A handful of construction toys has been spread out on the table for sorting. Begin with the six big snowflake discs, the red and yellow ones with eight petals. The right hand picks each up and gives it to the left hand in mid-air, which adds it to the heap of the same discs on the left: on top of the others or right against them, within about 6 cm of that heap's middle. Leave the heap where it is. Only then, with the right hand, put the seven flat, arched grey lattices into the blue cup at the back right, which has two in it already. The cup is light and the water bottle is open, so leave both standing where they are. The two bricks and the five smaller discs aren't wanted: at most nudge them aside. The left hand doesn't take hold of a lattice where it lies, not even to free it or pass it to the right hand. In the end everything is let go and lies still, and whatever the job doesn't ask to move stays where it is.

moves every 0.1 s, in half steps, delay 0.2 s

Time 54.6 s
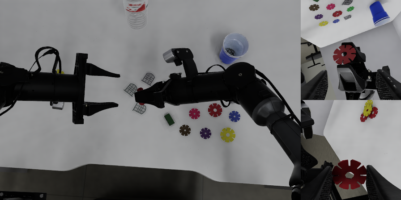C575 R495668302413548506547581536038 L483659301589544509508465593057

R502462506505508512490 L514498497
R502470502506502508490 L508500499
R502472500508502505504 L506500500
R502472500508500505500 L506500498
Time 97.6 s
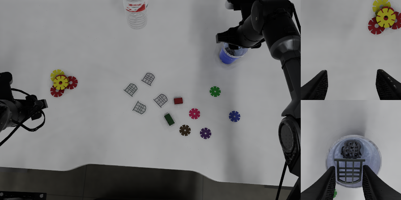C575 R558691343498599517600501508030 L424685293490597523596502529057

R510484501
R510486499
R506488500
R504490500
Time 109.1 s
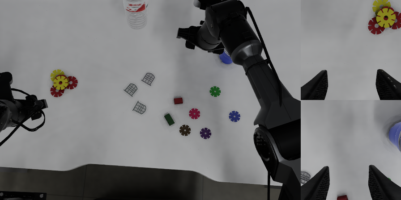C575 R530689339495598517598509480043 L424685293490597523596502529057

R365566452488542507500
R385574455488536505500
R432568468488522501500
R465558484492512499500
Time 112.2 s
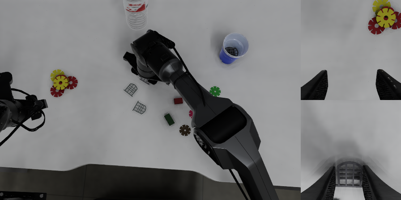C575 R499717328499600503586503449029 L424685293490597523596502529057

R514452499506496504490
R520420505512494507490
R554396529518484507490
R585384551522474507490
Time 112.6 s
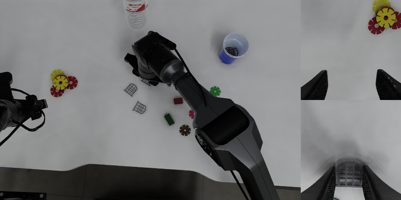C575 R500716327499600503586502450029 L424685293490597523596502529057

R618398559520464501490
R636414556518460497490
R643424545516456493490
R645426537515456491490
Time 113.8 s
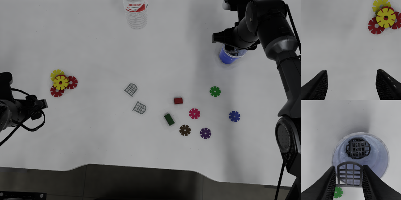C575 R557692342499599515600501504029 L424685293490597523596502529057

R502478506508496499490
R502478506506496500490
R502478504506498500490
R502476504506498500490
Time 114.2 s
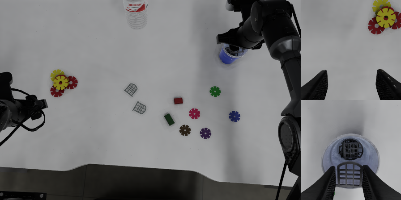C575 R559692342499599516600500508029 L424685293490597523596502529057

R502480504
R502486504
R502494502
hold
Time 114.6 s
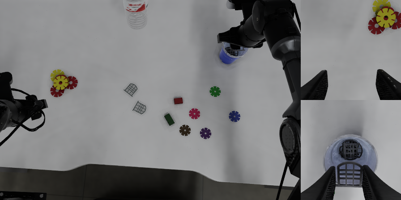C575 R559690343499598518600499509029 L424685293490597523596502529057

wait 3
R500504504
R500510506498500500490
R501524510494500500490
R501540512490500501490
R500556506486500499490
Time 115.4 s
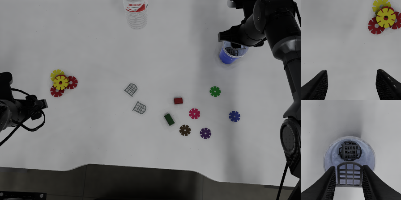C575 R559689344499598519600499509029 L424685293490597523596502529057

R500562500484500499490
R498550496488500501490
R500538494490500501490
R500524494494500500514
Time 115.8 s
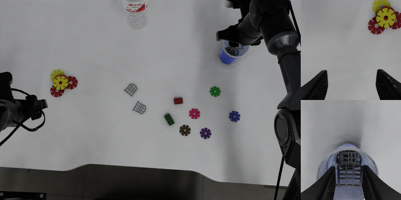C575 R559696346500599515600499509029 L424685293490597523596502529057

R498516496494500500506
R498514496
R498514494
R497500490496502500500
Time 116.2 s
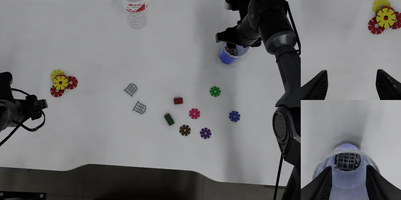C575 R560698346500599513600499509036 L424685293490597523596502529057

R497488488498502502500
R497456488504500502500
R495424486512500501500
R450426465508482501510
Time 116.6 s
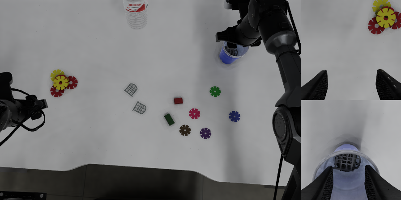C575 R560697346500599514600499509035 L424685293490597523596502529057

R402444444502462498510
R359486429494446496505
R339516422488438495500
R339536422486438493500
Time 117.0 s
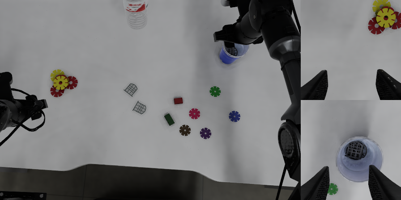C575 R552685341498598519598498520044 L424685293490597523596502529057

R343544424488438493500
R348550417488440493500
R354558409487440491500
R361560401487440491500
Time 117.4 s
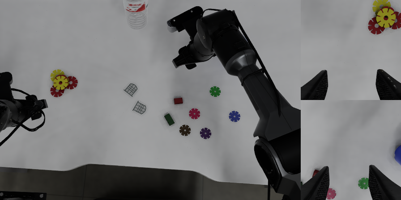C575 R525688330495599513585497553044 L424685293490597523596502529057

R365560394489438491500
R388568401489446491500
R406576410489452491500
R446572441492470493500
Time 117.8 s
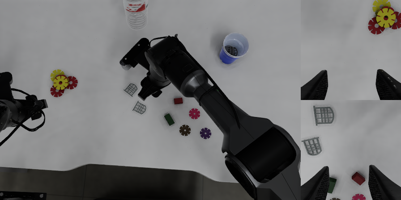C575 R502696314496600506562498579044 L424685293490597523596502529057

R476566467494486494500
R493544486496496496500
R497526492
R497514492
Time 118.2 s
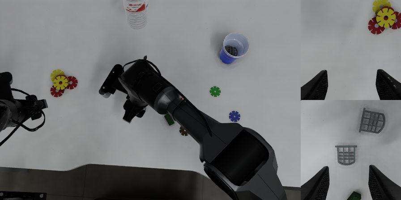C575 R493706305499600501548499588044 L424685293490597523596502529057

R500510494
R500510494
R500510494
R500508496
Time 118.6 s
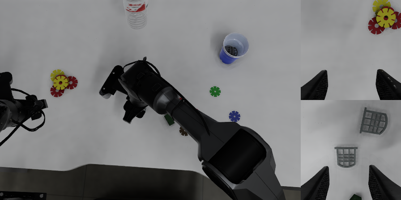C575 R493707305500600501548499588044 L424685293490597523596502529057

R500504498
hold
hold
hold
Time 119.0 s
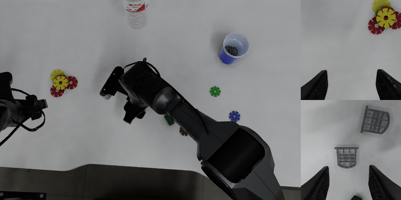C575 R493709305500600500548500588044 L424685293490597523596502529057

R498516498
R496534496
R496548496
R496552496
R498538498
R498526500
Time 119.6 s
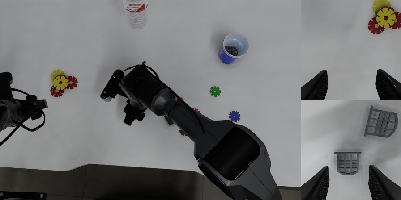C575 R493714304500600500547500588044 L424685293490597523596502529057

R498512502500500500493
R498508502500500502493
R498510500500500502479
R500510500500502500482
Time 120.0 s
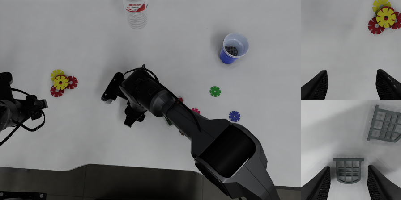C575 R493717304500600500547499588040 L424685293490597523596502529057

R502510498500500500491
R502510498498500500492
R502496498498500500491
R502482498
R508448505500504500490
R517414515500510500490
R547396547504526504490
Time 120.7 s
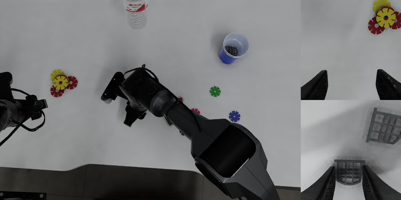C575 R492717304500600501547499588030 L424685293490597523596502529057

R575392579508540507490
R606408595509552509490
R620420599511556509490
R628428588510556507490
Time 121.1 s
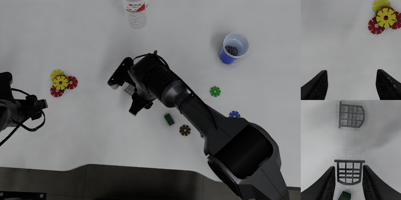C575 R500706312499600503558498581030 L424685293490597523596502529057

R629428582511556509490
R635428572510556507490
R638428565512556507490
R642436561512558507490
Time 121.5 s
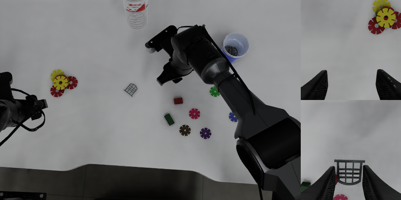C575 R521698326497600508580498560030 L424685293490597523596502529057

R644444561512560507490
R634460558512554507490
R619470551510550505490
R586478537508536503490
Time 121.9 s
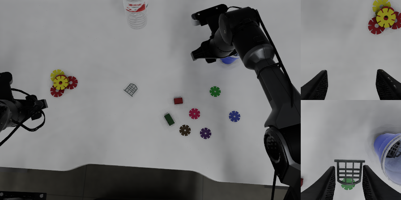C575 R544692337498599514595498531030 L424685293490597523596502529057

R558482528506526504490
R531486518504514502490
R515484511504508502490
R506482508
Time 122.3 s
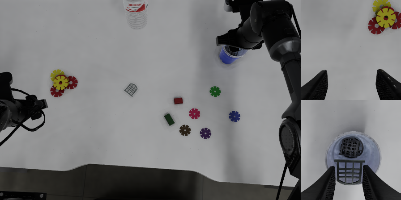C575 R558691342499599517599499512030 L424685293490597523596502529057

R504482506
R504482506
R504482506
R504484506
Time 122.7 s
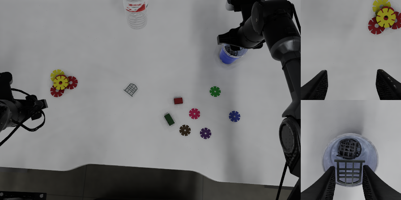C575 R559691342499599517599499510030 L424685293490597523596502529057

R504486504
R502490500
R500492498
R500494498
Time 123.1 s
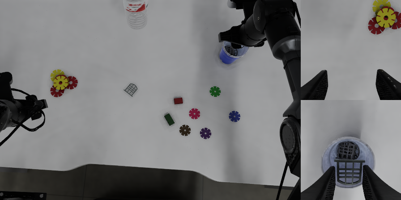C575 R560690343499598518600499509030 L424685293490597523596502529057

R500496498
hold
hold
hold
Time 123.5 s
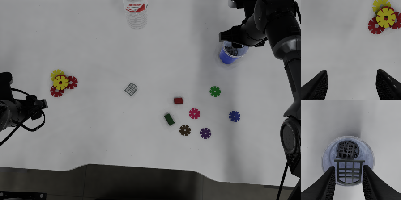C575 R560689343499598518600499509030 L424685293490597523596502529057

hold
R498510502498498500490
R498520504494498500490
R498540506490498499490
R498562506486498499490
R498564504486498499490
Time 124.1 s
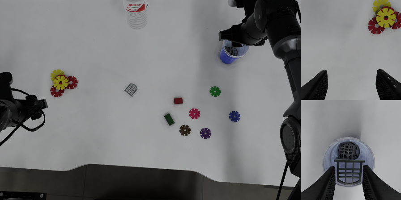C575 R559689344499598518600499509030 L424685293490597523596502529057

R498554502490498499490
R500534500494498498514
R500518500496498498505
R500512500
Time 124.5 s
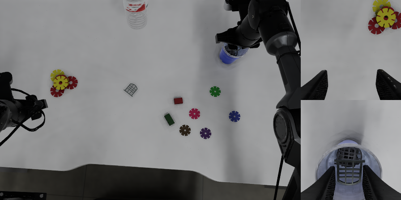C575 R559697344499599512600500509031 L424685293490597523596502529057

R500512500
R500500498500498500500
R500486498502498500500
R498452496508498499500
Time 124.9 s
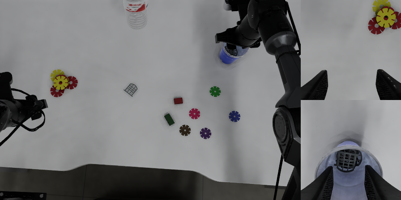C575 R559697345499599512600500509035 L424685293490597523596502529057

R496420494516498501500
R445426481514482501513
R392448469508466499513
R349488461500452498507
R329516457496446496500
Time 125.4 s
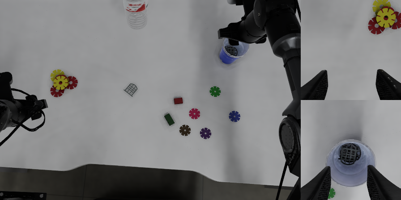C575 R556686344498598519599500512043 L424685293490597523596502529057

R331534457496446494500
R335546458494446494500
R339552456494446494500
R341550450496448494500
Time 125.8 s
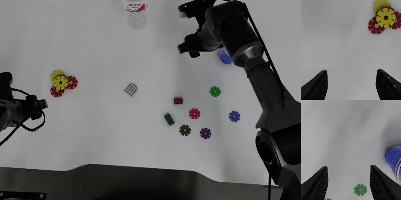C575 R529687337494598517592499539047 L424685293490597523596502529057

R346550438496448494500
R349550427496450494500
R371562430496456494500
R392572435496462494500
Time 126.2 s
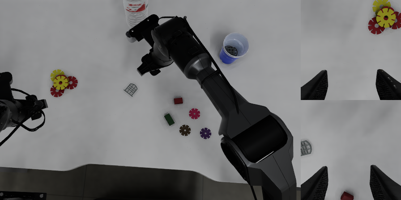C575 R502695329492599513577498564047 L424685293490597523596502529057

R435568458496474494500
R467558480496486496500
R488534497
R494518504
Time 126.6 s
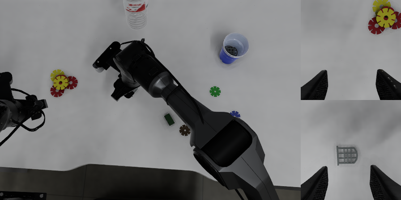C575 R486705318494600508563498578047 L424685293490597523596502529057

R492508504
R494506502
R494506502
R494506502
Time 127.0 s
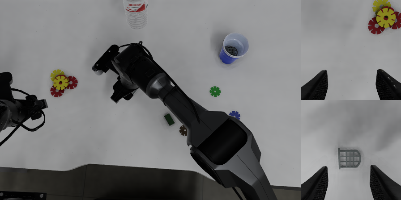C575 R486708318494600507562498578047 L424685293490597523596502529057

R496506500
R498504500
hold
hold
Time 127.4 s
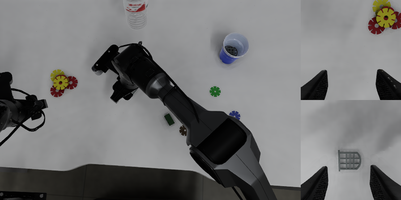C575 R485708318494600507562498579047 L424685293490597523596502529057

hold
R500518500498500496500
R500536504496500494500
R500546504492502493500
R504548500489502491500
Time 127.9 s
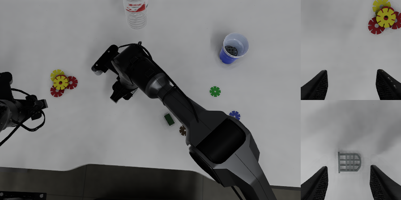C575 R485710319494600507561498579047 L424685293490597523596502529057

R506536498491500491500
R508524496494500494500
R506508498498502496493
R508508496498502496493
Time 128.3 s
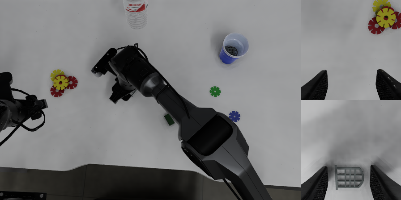C575 R484717319497600504561499579047 L424685293490597523596502529057

R508510496498502496476
R508510496498500496480
R508510496498500496490
R508510496498500496490
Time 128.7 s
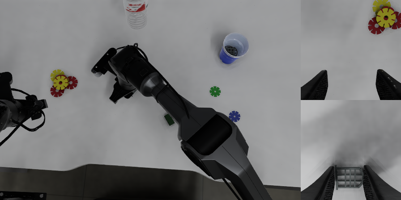C575 R484717319497600504561499579031 L424685293490597523596502529057

R508492496500502498490
R506474496502502502490
R524438506508506505490
R538400524515512511490
R578388557517528513490
R613396579515540513490
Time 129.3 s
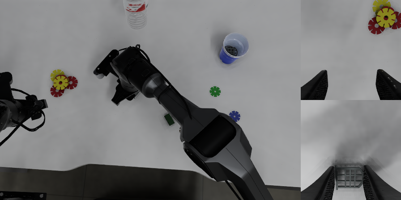C575 R487714318497600503562499578031 L424685293490597523596502529057

R646416583510548507490
R657430576508552505490
R660434562506552506490
R663432550506552504490
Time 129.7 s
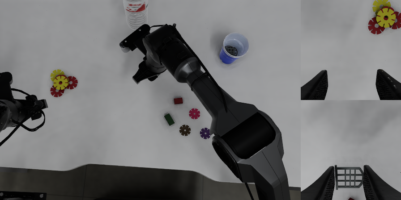C575 R505700329494599510578498563031 L424685293490597523596502529057

R669438541506552504490
R670446533506552504490
R662462528506550504490
R652476526506548504490
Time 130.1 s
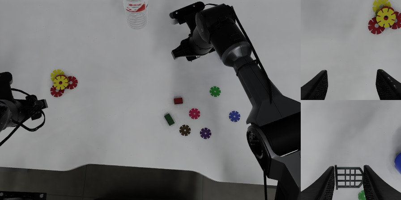C575 R532692338495599514593499537031 L424685293490597523596502529057

R611484519506536502490
R575486515508524501490
R539484512508512501490
R515482509508504499490
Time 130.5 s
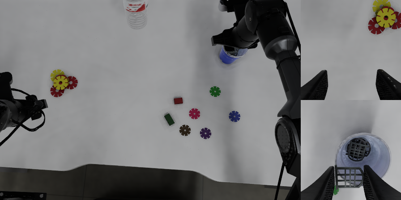C575 R556691342498599515599500513031 L424685293490597523596502529057

R504480508508502499490
R502480506506502500490
R502480506506502500490
R502480506506500500490
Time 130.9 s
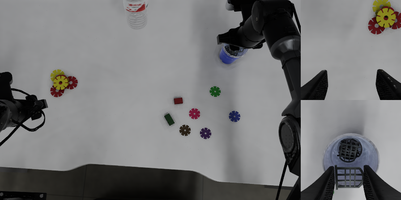C575 R559692342499599516600500510031 L424685293490597523596502529057

R502482506
R502488506
R502492504
R502496504
